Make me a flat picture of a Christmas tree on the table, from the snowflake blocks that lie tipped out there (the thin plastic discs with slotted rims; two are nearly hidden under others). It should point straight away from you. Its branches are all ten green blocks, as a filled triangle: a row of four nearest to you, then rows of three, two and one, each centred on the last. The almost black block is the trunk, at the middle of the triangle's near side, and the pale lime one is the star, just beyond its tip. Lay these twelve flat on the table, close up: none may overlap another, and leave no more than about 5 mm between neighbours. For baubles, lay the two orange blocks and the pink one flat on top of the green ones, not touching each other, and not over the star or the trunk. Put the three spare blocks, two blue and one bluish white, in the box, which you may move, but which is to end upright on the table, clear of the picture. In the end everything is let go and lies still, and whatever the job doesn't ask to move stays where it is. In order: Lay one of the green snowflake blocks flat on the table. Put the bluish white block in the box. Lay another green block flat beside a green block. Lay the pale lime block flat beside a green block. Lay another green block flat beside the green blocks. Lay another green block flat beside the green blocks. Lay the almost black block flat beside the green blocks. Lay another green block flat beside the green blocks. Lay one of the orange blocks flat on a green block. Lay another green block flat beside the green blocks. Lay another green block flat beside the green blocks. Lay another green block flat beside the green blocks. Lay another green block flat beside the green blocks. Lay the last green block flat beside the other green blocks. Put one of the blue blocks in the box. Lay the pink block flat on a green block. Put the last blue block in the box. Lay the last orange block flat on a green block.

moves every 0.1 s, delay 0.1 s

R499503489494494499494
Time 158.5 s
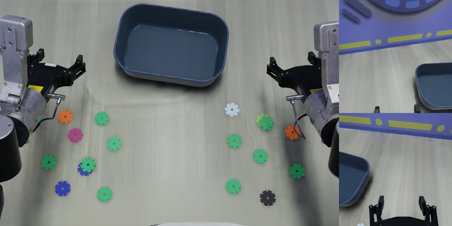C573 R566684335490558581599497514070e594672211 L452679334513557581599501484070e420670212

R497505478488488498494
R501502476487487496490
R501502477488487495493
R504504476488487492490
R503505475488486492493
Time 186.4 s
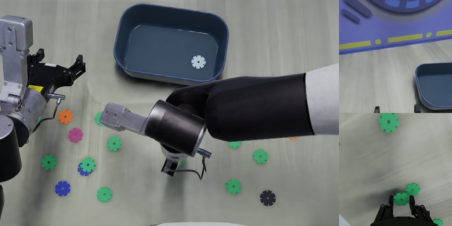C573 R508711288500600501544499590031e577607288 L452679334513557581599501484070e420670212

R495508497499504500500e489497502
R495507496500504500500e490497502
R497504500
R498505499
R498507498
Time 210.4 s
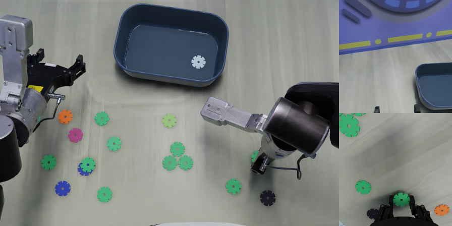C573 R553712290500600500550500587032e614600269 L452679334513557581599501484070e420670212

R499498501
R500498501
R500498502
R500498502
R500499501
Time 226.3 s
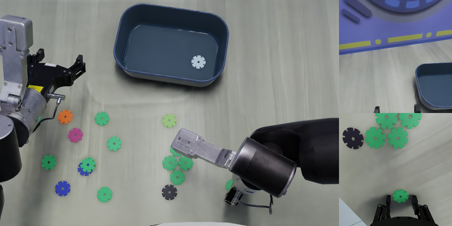C573 R540715275500600500550500587042e608608274 L452679334513557581599501484070e420670212

R499505500
R500504500e496497503
R500503500500500500482e496496503
R500502501500500500482
R501501502500500500488
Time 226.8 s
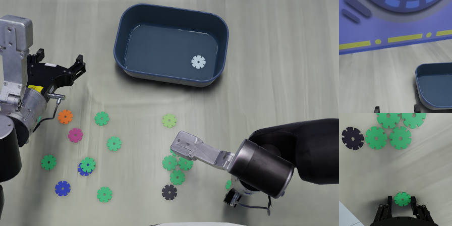C573 R540716274500600500549501587031e607608275 L452679334513557581599501484070e420670212

R501501502501500500493
R501501502501500499493
R501501502500501499494
R496490503500500500504
R490480505501500500490
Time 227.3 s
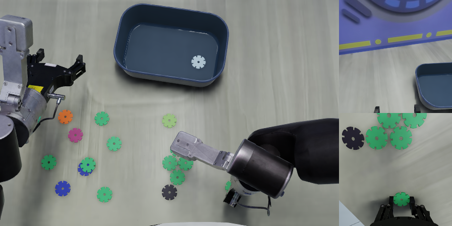C573 R540716274501600499550501587031e607608275 L452679334513557581599501484070e420670212

R490484505
R495494503501499501504
R499498500
R499498500
R499498501500500500490
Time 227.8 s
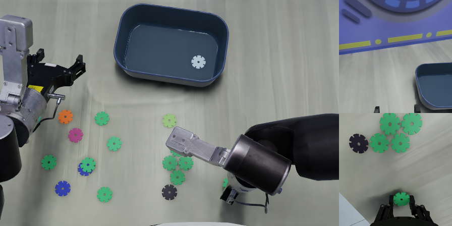C573 R538712275500600500550500587031e606606276 L452679334513557581599501484070e420670212

R498499501500500500504
hold
R499500500500500500490
R500500500
R500500500500500500504
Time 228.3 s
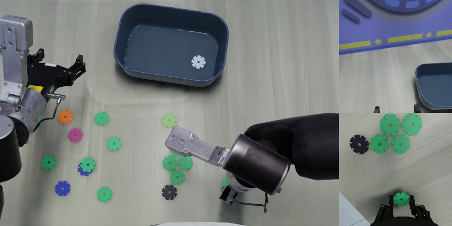C573 R537711275500600500549500587031e604605277 L452679334513557581599501484070e420670212

R488497503
R476494506
R469497509
R472500508
R477502505500499500490
